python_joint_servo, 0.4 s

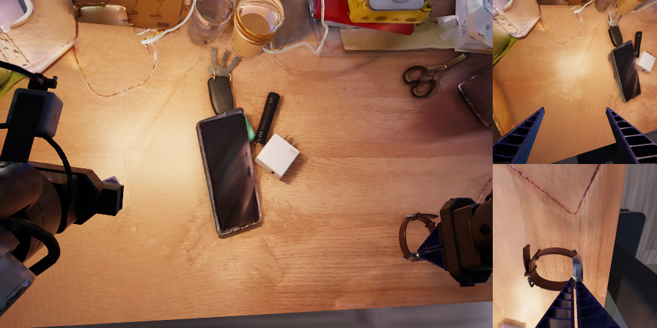R joints -20 -73 43 -127 -63 72 53, 192 -253 72, -9 6 -99, -100 -1 9, 5. L joints 10 72 3 -141 62 66 53, 296 261 193, 41 -25 -88, -18 -97 19, 86. Camera 173 187 871, 19 -19 -96, -4 -98 19
right.servo_j([-0.343, -1.272, 0.752, -2.209, -1.092, 1.259, 0.918])
right.gripper.move(0.005)
left.servo_j([0.174, 1.264, 0.055, -2.453, 1.075, 1.160, 0.929])
left.gripper.move(0.086)

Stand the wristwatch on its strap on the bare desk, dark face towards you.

right.servo_j([-0.348, -1.212, 0.812, -2.176, -0.994, 1.290, 0.961])
right.gripper.move(0.000)
left.servo_j([0.075, 1.315, -0.061, -2.503, 0.934, 1.267, 0.902])
left.gripper.move(0.090)
